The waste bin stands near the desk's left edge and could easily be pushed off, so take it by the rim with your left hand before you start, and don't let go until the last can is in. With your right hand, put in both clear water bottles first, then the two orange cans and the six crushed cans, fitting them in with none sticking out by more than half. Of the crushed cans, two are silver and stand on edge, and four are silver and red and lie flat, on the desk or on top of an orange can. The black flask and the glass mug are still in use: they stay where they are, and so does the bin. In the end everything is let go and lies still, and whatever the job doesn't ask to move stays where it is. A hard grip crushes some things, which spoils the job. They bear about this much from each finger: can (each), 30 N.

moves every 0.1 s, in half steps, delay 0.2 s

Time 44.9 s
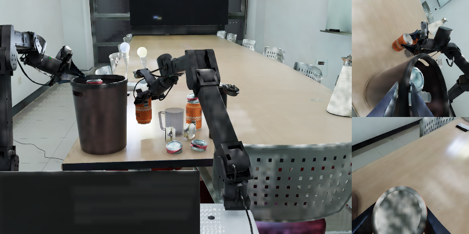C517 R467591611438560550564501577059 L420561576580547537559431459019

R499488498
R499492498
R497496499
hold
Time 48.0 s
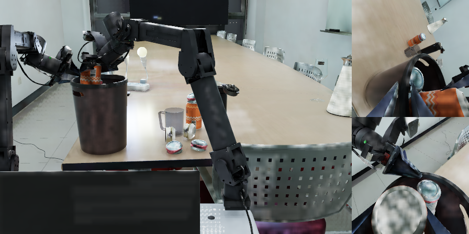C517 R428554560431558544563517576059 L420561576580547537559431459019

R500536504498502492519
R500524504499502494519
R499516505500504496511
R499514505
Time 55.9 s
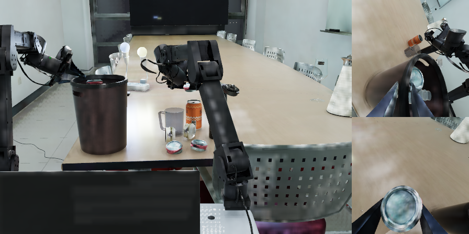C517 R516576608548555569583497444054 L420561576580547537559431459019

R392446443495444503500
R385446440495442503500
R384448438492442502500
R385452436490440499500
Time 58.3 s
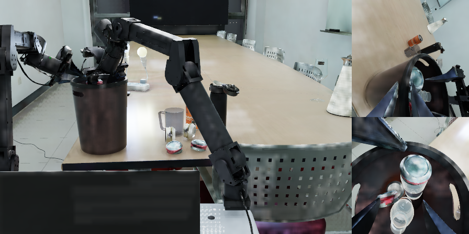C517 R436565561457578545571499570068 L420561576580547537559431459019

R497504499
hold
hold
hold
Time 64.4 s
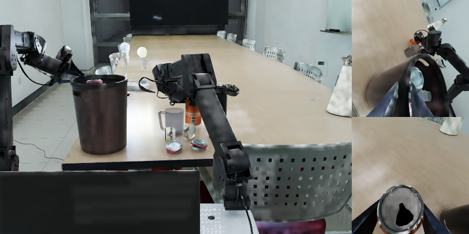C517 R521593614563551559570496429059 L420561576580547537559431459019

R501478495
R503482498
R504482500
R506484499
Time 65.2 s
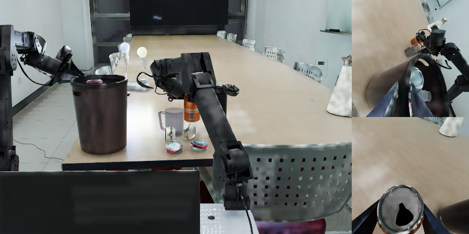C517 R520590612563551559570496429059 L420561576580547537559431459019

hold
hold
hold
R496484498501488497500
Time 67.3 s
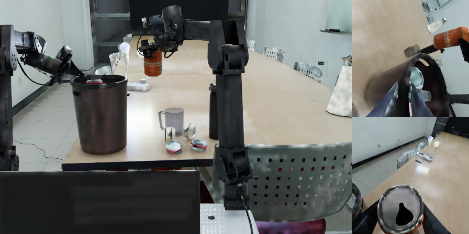C517 R478536587452533581583488554059 L420561576580547537559431459019

R388474425498436492500
R398488430497442490500
R415512446495454487500
R428532457491462485500
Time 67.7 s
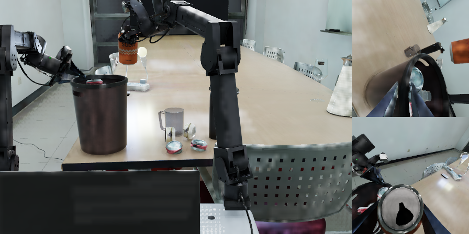C517 R458524574425534557555485582059 L420561576580547537559431459019

R445566474488474479500
R457590486486482476500
R466608497485488471500
R471618506484492470500
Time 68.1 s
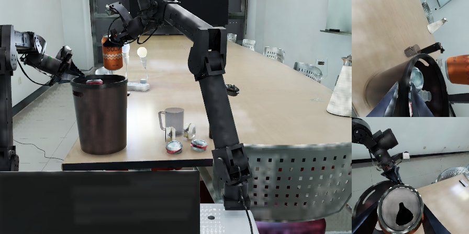C517 R446530568420544541537484591059 L420561576580547537559431459019

R478608506487494475500
R481594504489496478500
R485566502493496488500
R486552499495494491500
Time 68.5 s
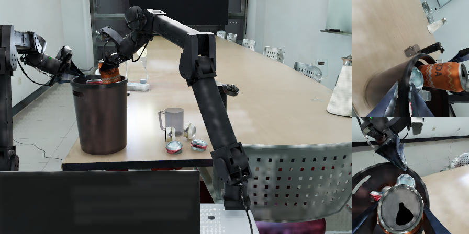C517 R442551569429562534533486593059 L420561576580547537559431459019

R489528497496494498519
R489512497498494501519
R489506497498494501511
R491506496
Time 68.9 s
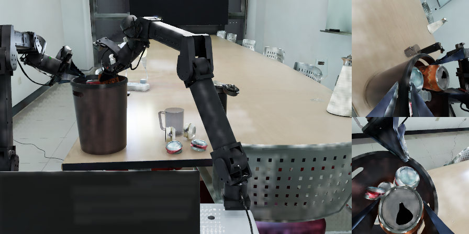C517 R442558570433567533532486594070 L420561576580547537559431459019

R491508493
R491508493
R492508495
R495506496
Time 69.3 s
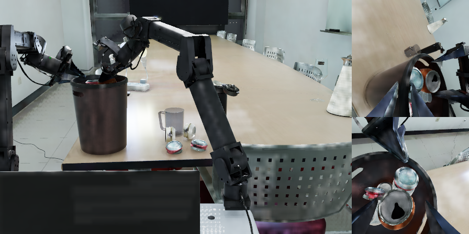C517 R441558570433567533531486594076 L420561576580547537559431459019

R496500498
hold
R515474491500502504500
R530448484502504508500
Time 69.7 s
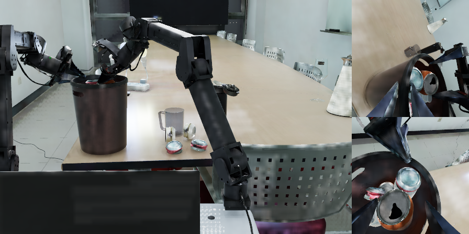C517 R440559569432567531530487595076 L420561576580547537559431459019

R560440472502516508500
R584450462500530507500
R601476459497548502500
R607494460495560499500
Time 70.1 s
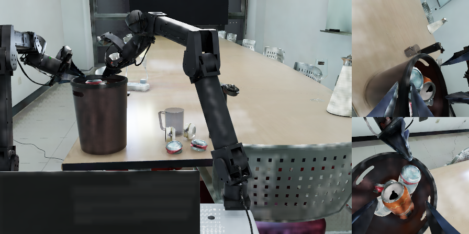C517 R448553564432565533534488593076 L420561576580547537559431459019

R601522466492568498500
R591542469491570501500
R579564476492570502500
R575574481494572501500
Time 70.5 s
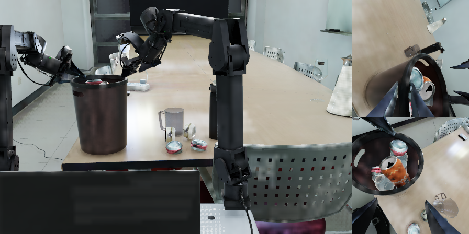C517 R468554554449569552565491576076 L420561576580547537559431459019

R567582484495572503507
R563586484495572503507
R558588484498572504505
R558590484498572504500
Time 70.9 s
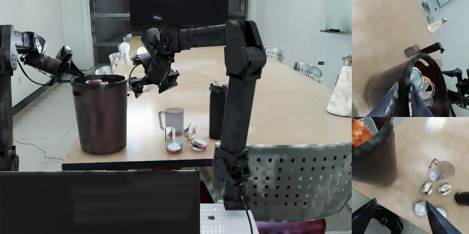C517 R481571547475574563590494543081 L420561576580547537559431459019

R555588484499572505500
R554588482500572507500
R548582483500564504500
R544572488502556503500
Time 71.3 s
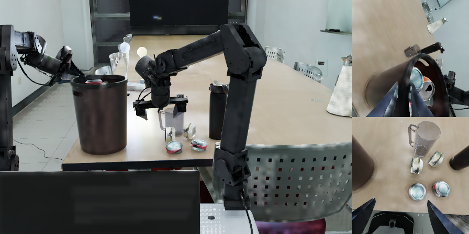C517 R490590542501577564600495503084 L420561576580547537559431459019

R536554502504540502500
R528542511505528501500
R515518514507516500500
R512502509506510499500
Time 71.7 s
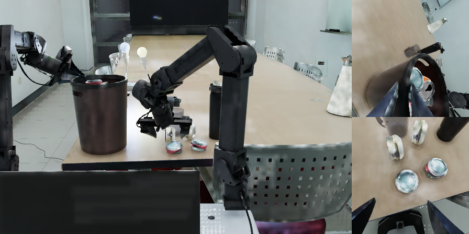C517 R496604539517579559597497475084 L420561576580547537559431459019

R511494507505506497500
R511496507504504495500
R510496506504504495500
R509496504504504495500
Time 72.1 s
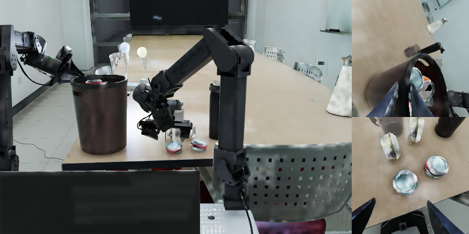C517 R497606539518579559596499471084 L420561576580547537559431459019

R506496503
R504498502
hold
hold
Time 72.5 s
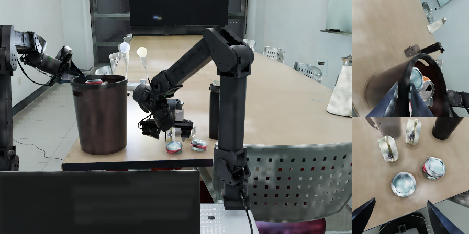C517 R498606540521578560595498470084 L420561576580547537559431459019

hold
R506520518
R509542534
R509552543501498502496
R506552541
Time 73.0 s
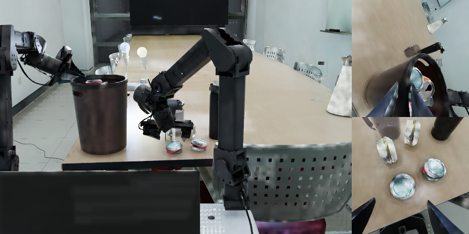C517 R499608542522577560595497468084 L420561576580547537559431459019

R501540532499496503495
R497530523
R494516510499496503487
R492506502499496503487
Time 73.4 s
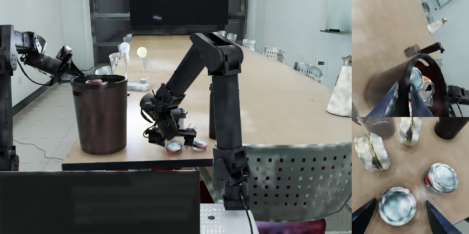C517 R502617549523577560594497467079 L420561576580547537559431459019

R495504499499496503487
R496504498499496503487
R495504499499496503487
R495502499498498504487
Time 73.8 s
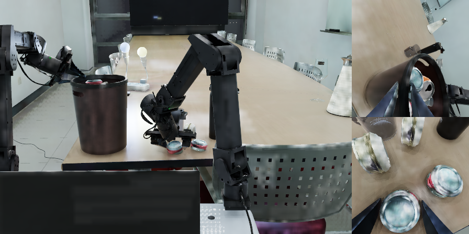C517 R501618550523577560595497468061 L420561576580547537559431459019

R496502498497498502487
R496502498498498501487
R496502498498498501494
R497502499498498501494
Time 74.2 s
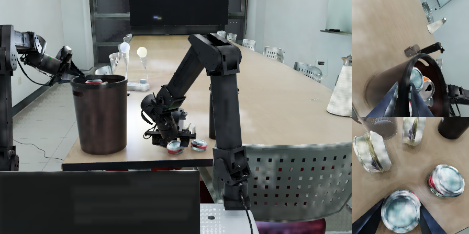C517 R501618550522577560595497469052 L420561576580547537559431459019

R499490498498500501494
R499480498498500501504
R501458497
R500442496
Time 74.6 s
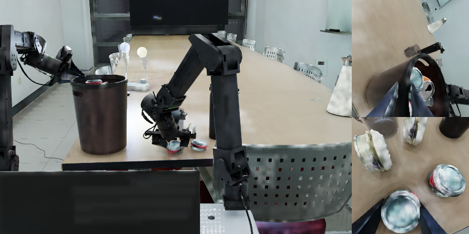C517 R501617550521578559595498470052 L420561576580547537559431459019

R500448493
R502462492
R507478496
R507488500505504497500
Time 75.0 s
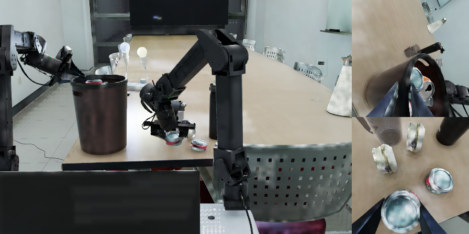C517 R500609549519579559596499471052 L420561576580547537559431459019

R506492503505504497500
R505492504505504497500
R506492506505504497500
R508492505505504497500
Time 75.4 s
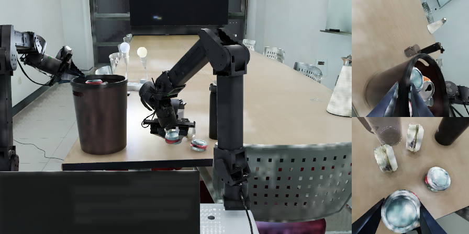C517 R500608548519579558596498471052 L420561576580547537559431459019

R505494504
R502496503
R501496502
hold
